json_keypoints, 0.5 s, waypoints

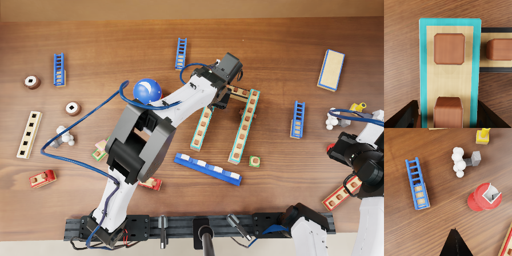R 202 -364 193, 50 -27 -82, -47 -89 1, 0. L 409 -52 33, 32 -10 -94, -35 -94 -2, 47. Camera 61 29 780, 30 -1 -95, -2 -100 0
{"right": {"points": [141.4, -331.1, 291.0, 206.6, -354.9, 192.6, 197.3, -372.6, 192.7]}, "left": {"points": [370.7, -40.2, 145.7, 397.4, -83.6, 32.0, 420.4, -20.8, 33.2]}}

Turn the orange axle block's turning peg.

{"right": {"points": [141.3, -330.9, 291.1, 206.4, -354.6, 192.5, 197.1, -372.3, 192.7]}, "left": {"points": [370.0, -40.6, 150.6, 396.8, -85.7, 37.5, 420.7, -22.3, 38.2]}}
